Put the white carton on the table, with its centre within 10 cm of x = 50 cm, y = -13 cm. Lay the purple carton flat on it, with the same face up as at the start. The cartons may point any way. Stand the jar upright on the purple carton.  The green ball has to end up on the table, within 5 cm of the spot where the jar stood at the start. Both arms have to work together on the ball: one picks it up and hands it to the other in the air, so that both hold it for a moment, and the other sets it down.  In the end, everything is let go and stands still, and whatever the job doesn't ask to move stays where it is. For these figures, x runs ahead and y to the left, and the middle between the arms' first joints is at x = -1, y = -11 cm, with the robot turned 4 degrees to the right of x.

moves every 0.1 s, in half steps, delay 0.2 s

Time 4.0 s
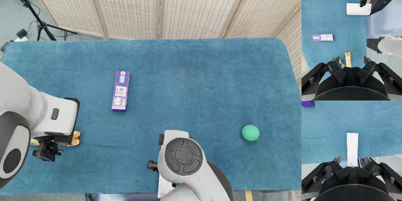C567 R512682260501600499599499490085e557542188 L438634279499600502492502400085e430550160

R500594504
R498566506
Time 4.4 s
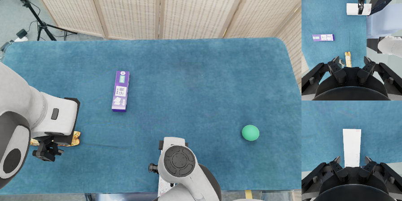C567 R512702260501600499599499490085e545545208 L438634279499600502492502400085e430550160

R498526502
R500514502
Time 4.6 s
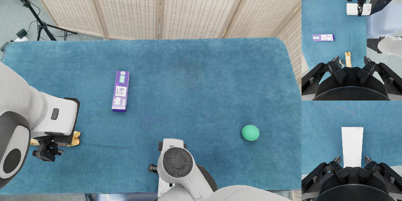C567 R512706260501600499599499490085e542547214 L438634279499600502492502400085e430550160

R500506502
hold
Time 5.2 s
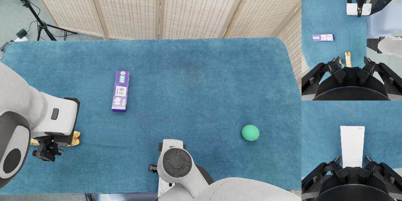C567 R512707260501600500600499490085e541548216 L438634279499600502492502400085e430550160

R500498500500500500460
R500498500500500500460
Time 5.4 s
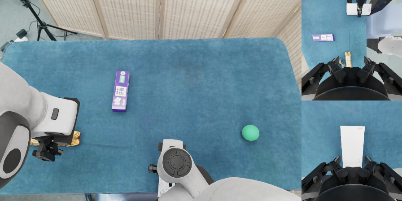C567 R512707260501600500600499490082e541548216 L438634279499600502492502400085e430550160

R500498500500500500460
R500480500500500500460
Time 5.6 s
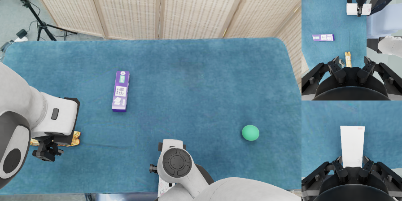C567 R512707260501600500600499490061e541548216 L438634279499600502492502400085e430550160

R500462500500500500460
R494446524500500500460
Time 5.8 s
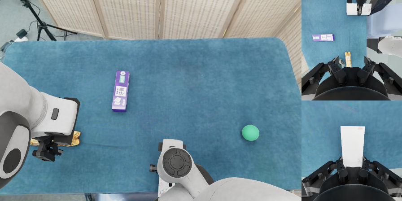C567 R512706260501600500600499490056e542547214 L438634279499600502492502400085e430550160

R489446545500500500460
R480460585
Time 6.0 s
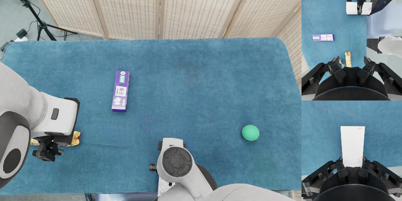C567 R511701262500600500600500490056e544545210 L438634279499600502492502400085e430550160

R475474607
R472486620498498500490
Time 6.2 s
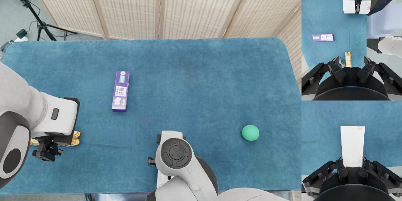C567 R509696270500600501599500490056e545545209 L438634279499600502492502400085e430550160

R470494620498496500490
R471496608
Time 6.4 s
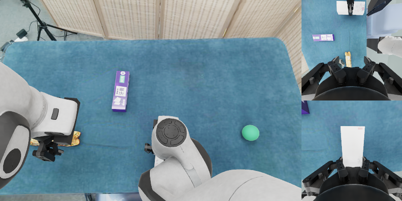C567 R505694286500600501600500491056e543548216 L438634279499600502492502400085e430550160

R473496598498496500490
R483498569
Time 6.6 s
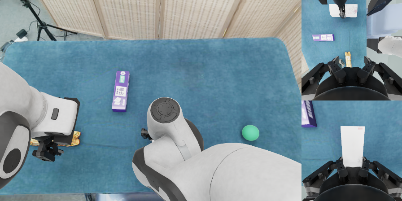C567 R503694295500600501600500491056e541550221 L438634279499600502492502400085e430550160

R489498547
R495498516
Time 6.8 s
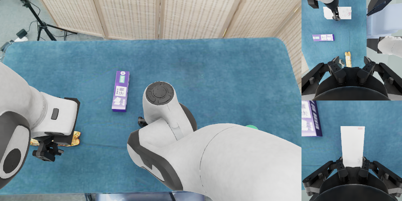C567 R501693303500600500600500492056e540552226 L438634279499600502492502400085e430550160

R498498504
hold
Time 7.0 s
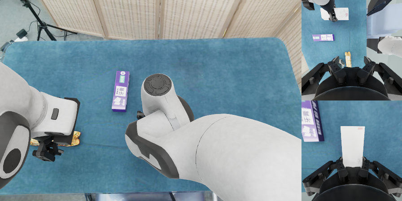C567 R500693306500600500600500493056e539553228 L438634279499600502492502400085e430550160

hold
hold
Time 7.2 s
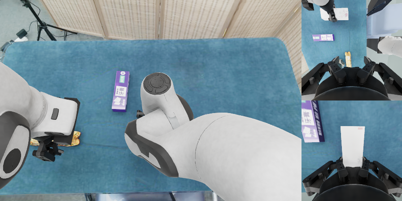C567 R500693306501600500600499493056e539554228 L438634279499600502492502400085e430550160

R495504516
R492508532
R486524557
R483536571
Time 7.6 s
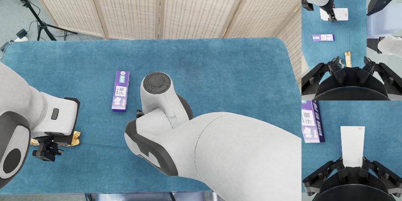C567 R500694308500600500600500493056e538555230 L438634279499600502492502400085e430550160

R484542557
R490540535
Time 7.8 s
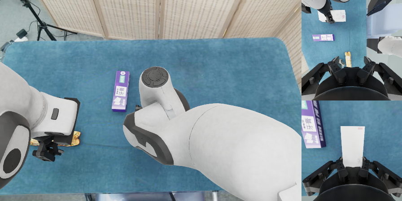C567 R498698315500600500600500493056e537559235 L438634279499600502492502400085e430550160

R495532512
R498526506
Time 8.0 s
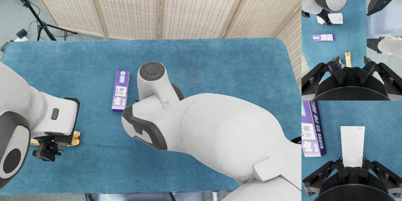C567 R497703319501600500600499493056e535563240 L438634279499600502492502400085e430550160

R500520502
R500516502
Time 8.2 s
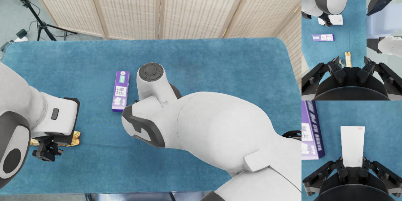C567 R497705320501600500600499493056e534565242 L438634279499600502492502400085e430550160

R500508504
R500502504
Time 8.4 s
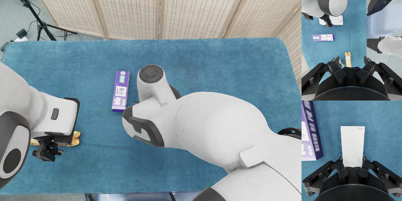C567 R497707319500600500600499493056e534566242 L438634279499600502492502400085e430550160

hold
hold
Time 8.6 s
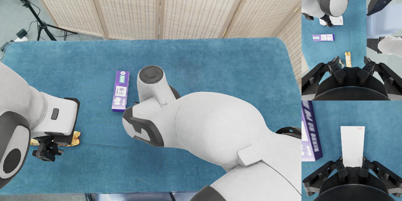C567 R497707320500600500600500493056e534566243 L438634279499600502492502400085e430550160

hold
R500500500500500500528
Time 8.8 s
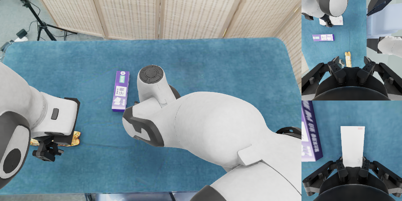C567 R497707320500600500600500493056e534566243 L438634279499600502492502400085e430550160

R500500500500500500528
R500478500500500500528
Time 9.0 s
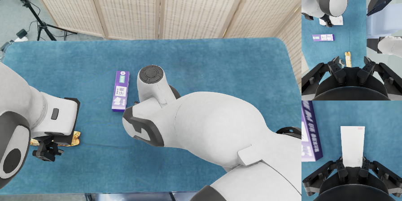C567 R497707320500600500600500493060e534566243 L438634279499600502492502400085e430550160

R500456500500500500522
R512422495500500500514 L507510517500502500500
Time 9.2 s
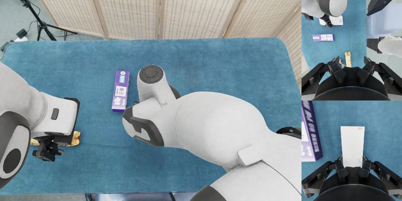C567 R497706320500600500600500493071e534565242 L438634279499600502492502400085e430550160

R525408490498500500506 L512520535500504500500
R559436480 L524538564498522500500
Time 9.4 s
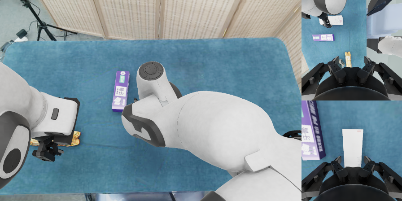C567 R497698321500600500600500493085e536561238 L438634280499600502492502400085e430549162

R582470473 L531548578498538500500
R611496465500498502500 L530550584498550500500
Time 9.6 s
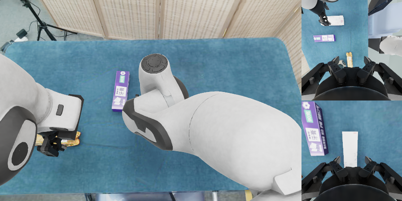C567 R505689319501600499600499493085e541556233 L441639288499600502480501402085e430545172

R625490466 L527546580498560500500
R631482463502496502500 L525542578498562498500
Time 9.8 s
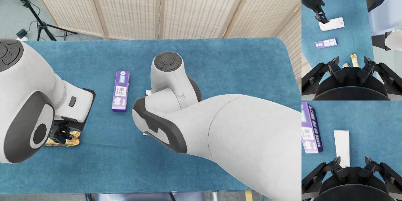C567 R518689316501600499600499493085e545553229 L445645297499600501460501408085e430543183

R629484463500494502500 L527544580500562500500
R625488462 L527548580500560500500
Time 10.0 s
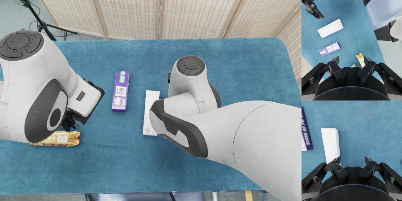C567 R529687313501600500600499494085e549551225 L447648303499600501444501417085e431542192

R627486466500496502500 L529546580498560500500
R629484467502494502500 L527546580496562500500
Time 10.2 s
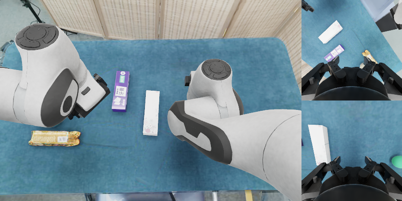C567 R542686309501600499600499496085e553548221 L450653311499600502426501433085e432542202

R627486464 L529544580498562498500
R625488464500496500500 L529546578498562498500
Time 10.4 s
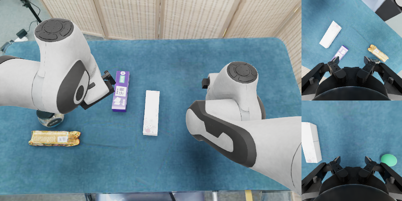C567 R557684306500600500600500498085e556547217 L453658319499600501412500452085e435543213

R627486466500494500500 L529546578498562498500
R620486468 L529546582498550500500
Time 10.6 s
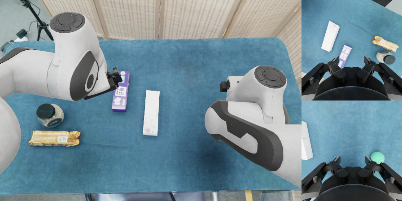C567 R571683303500600500600500499085e559545214 L456663327500600501403500475085e437546223

R614486468 L530548584498540500500
R578492477 L522538564498524500500
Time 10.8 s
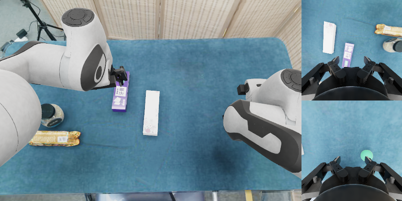C567 R585681299501600500600499500085e562545212 L459668336500600500400500495085e440550232

R547494485 L515526545498508498500
R512498497 L505506516
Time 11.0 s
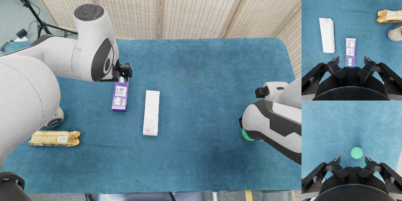C567 R595681296501600500600499500085e564545211 L462673343500600500400500505085e442554239

L502500504
hold
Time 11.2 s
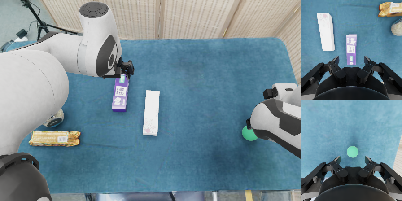C567 R597680296501600500600499500085e564545210 L462674346500600500400500506085e442556242

hold
hold
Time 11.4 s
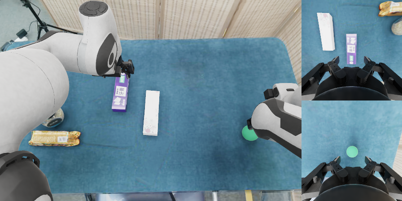C567 R597680296500600500600500501085e564545210 L462674346500600499400500506085e442556242

L500520498
L500540498
L502580502
L502604502
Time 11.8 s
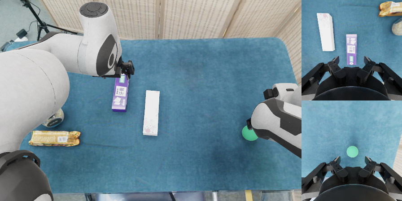C567 R597680296500600500600500501085e564545210 L462677345500600499400500506085e443558244

L502606502
L502590504
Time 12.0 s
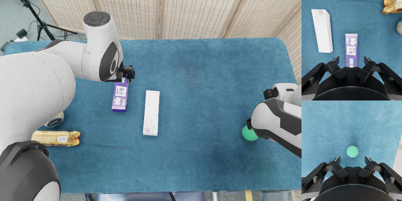C567 R597680296500600500600500501085e564545210 L462688345500600499400500506085e444561248

L502560504
L502546504
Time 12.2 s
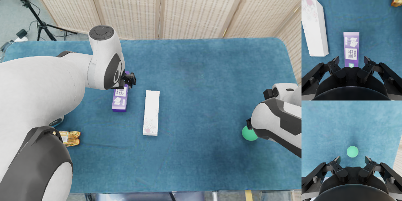C567 R597680296500600500600500501085e564545210 L462699345500600499400500506085e444566253

L502532504
L502526504
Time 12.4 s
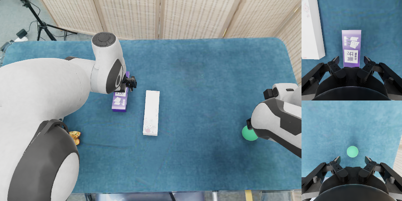C567 R597680296500600500600500501085e564545210 L462704345500600499400501506085e445569256

L500514502
L500504502
